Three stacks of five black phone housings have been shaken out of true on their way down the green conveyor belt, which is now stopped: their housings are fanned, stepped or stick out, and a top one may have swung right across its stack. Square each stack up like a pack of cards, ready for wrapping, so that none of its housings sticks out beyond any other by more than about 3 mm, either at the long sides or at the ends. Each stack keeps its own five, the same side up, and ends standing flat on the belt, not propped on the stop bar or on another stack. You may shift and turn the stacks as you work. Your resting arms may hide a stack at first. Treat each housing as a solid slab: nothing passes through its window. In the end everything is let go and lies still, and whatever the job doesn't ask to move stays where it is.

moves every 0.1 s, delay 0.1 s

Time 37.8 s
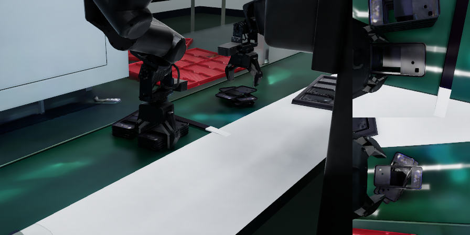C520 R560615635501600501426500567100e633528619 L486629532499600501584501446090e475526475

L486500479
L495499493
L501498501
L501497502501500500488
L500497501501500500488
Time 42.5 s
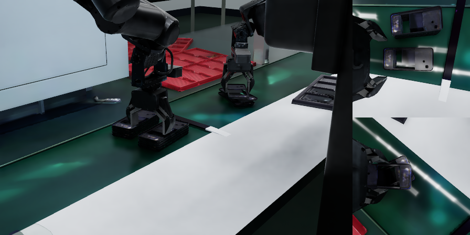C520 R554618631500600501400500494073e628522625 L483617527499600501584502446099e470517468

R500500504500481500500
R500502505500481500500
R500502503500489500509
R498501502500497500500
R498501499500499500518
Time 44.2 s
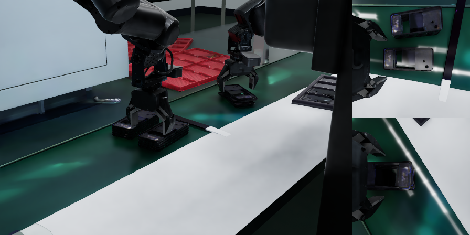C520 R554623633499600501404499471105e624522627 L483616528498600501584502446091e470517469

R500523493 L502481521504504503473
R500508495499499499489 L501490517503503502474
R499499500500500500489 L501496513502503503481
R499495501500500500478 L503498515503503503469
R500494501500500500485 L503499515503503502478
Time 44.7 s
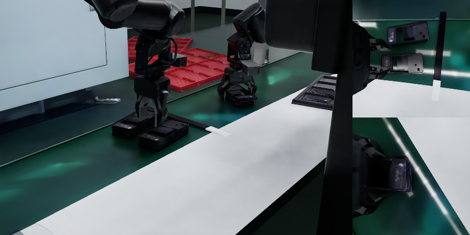C520 R554628631500600501405500470091e622524625 L483611537493599508580510441041e469517473

R500494501500500500474 L502499514503503502471
R499495501500500500482 L501499514503503503481
R496497499500509500485 L502500515503503503488
R493498496500517500487 L502500515502503503500e498499514
R493500491499519500487 L501500514502503503500e498498514
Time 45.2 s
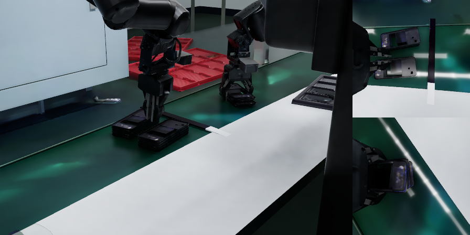C520 R553626631500600502402500479076e623524625 L483610543489599513577516438013e470518476

R494501489499519500487 L500499515503503503500
R494501490499520501490 L501500515503503503500
R494501490499520501490 L502500515503503503500
R494501490499519500490 L502499515503503502500
R494501489499519500490 L502500514502503502500
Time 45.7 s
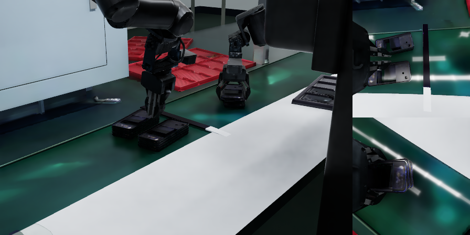C520 R550626628500600502402499519076e624529620 L484610551485597519572524435012e469519482

R494500490499519500490 L501500515503503503500
R494501490498519500490 L502500515503503503500
R494501491498520500490 L502500514502503503500
R495500491499520500490 L502500515503503503500
R494500491499520500490 L501500515503503503500
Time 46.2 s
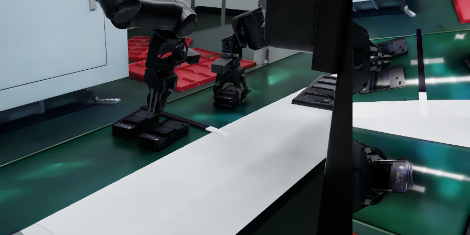C520 R548626626500600502413499549076e622535615 L484610558481595523568530433012e470519486

R494501491499519501490 L501500514503503502500e499497513
R493500492499520501490e492515481 L502499515503503502500e499496513
R494500492499520500490e490515481 L500499515502503503500
R494501491499518500490 L501500516503503503500
R495501493499515501490 L501500515503503503500
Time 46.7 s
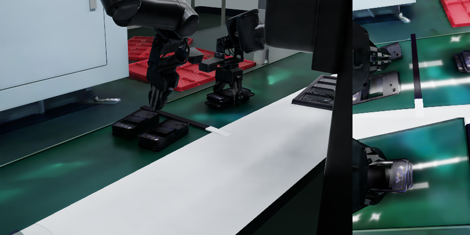C520 R545626622501600501438500579076e618541607 L484610566478593530563537431012e470519492

R495505495499508501519 L502500514503503503500
R496509497500503500519 L502500515503503503500
R485507490500501500519 L502500513502503502500
R473503482499500500508 L502500511502502502500
R465500478 L501500510502502502500
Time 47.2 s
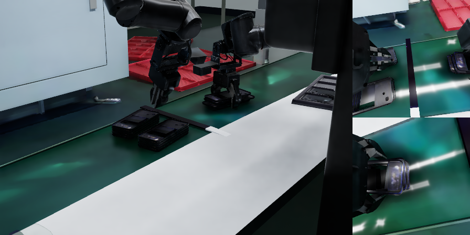C520 R540629618501600501445500583097e612544603 L484609573475590535558543430012e471519496

R478499488 L501500506
R487496494500500500491 L501500507501502502500
R492494497501500500491 L501500512502502503500
R492493497500499501484 L503500515503503503500
R496494498500500500489 L502500515503503502500
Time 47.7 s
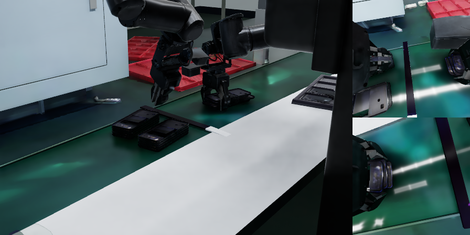C520 R533627614500600501444500583086e605545600 L484609578473588539553548430012e472520499

R499496501500500500479 L502500514503503502500
R499497501500500500484 L501500515503503503500
R506502505500500500517 L502502515502503503500e503498513
R512506510500500500518 L502503515502503503500e504499513
R524506515500500500516 L506502513502502502500
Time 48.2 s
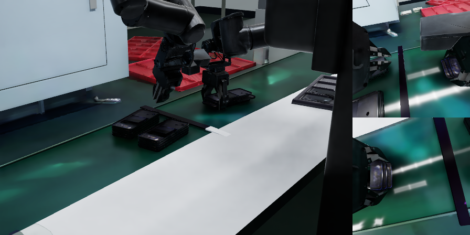C520 R534627615500600501444499583089e608545602 L485610585471585544547553430012e474520504

R531503518500500500506 L511502509
R534502521 L515502507
R524501515 L511501505
R524501515 L511502506
R527500516 L511502507
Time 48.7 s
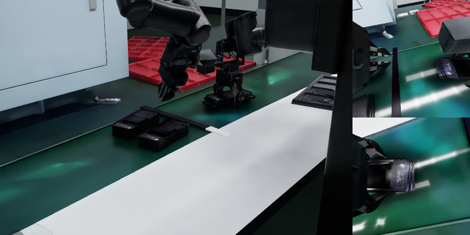C520 R547628623500600501444499583094e619542605 L489610589470584545546554430012e477522508

R534500521 L514502508
R525500515 L510502505
R514499508500500500494 L514503507
R507497503499500500494 L519503510
R504496502499500500487 L524503513
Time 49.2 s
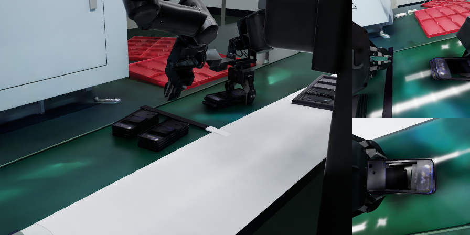C520 R557627630500600501444499583090e627540607 L496611593470584545546554430012e481524513

R502496501500500500490 L523503513
R501497499500500500479 L522503512
R501498499499500500484 L523503512
R512500506499500499508 L521503512
R520502512500500500512 L519502510
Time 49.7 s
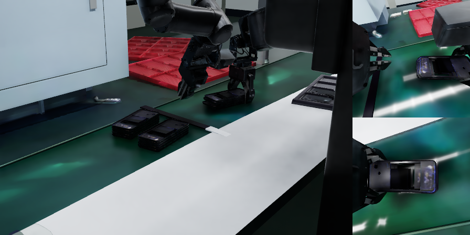C520 R558626631500600500444500583075e629538608 L506612600471584546546554430012e489527520

R521502514500501500509 L514502507
R518500510 L510502505
R514498509 L506501503
R512498507 L504501502
R509499505 L504501501
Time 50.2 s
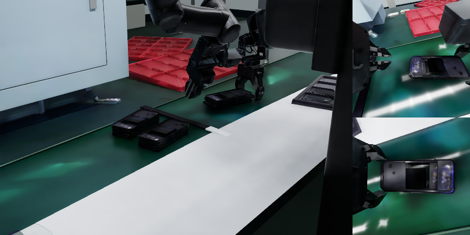C520 R567626636500600501445500583084e635535610 L510613603471584545546554430012e493528523

R508499504 L504500501
R507499504 L503500501
R506499505 L503501501
R506499504 L503501501
R506499504 L504500501
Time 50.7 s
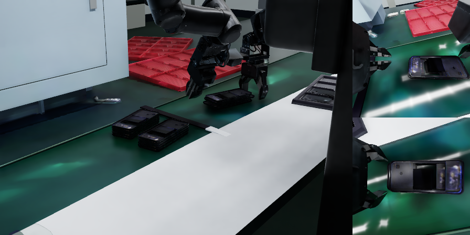C520 R570625638500600500445500583084e637534610 L511613603471584545546554430012e494528524

R504499502 L502500500
hold
hold
hold
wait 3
R500497499500500500476 L506514502
